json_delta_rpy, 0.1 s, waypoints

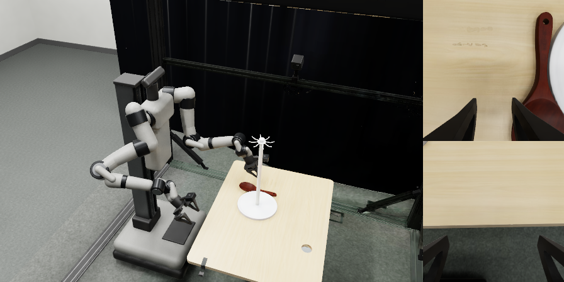R 357 -285 62, 76 1 -65, 0 -100 -1, 89. L 574 133 67, 50 3 -87, 5 -100 0, 34. Base. Camera 885 -1480 1402, -28 78 -56, 94 34 0

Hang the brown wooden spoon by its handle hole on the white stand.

{"right": {"position": {"x": 0.3, "y": 0.5, "z": -0.3}, "rotation": {"roll": 0.4, "pitch": 0.0, "yaw": 0.0}}, "left": {"position": {"x": -0.2, "y": 0.4, "z": -0.1}, "rotation": {"roll": -0.4, "pitch": -0.4, "yaw": -0.1}}, "base": {"forward": 4.7, "left": -1.4, "turn_left": -0.3}}
